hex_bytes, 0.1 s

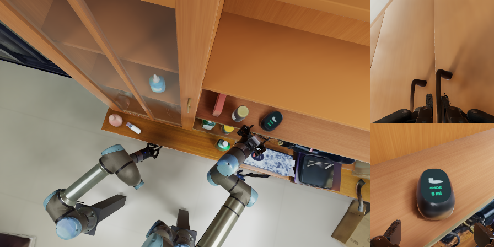R 352 1091 155, 63 60 50, 62 0 -78, 87. L -181 1728 149, 73 54 42, -50 0 87, 12. Camera 1919, 0 98 18, 100 0 0

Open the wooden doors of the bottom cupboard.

80080080080080080001380B7F17EE81080180BDE1
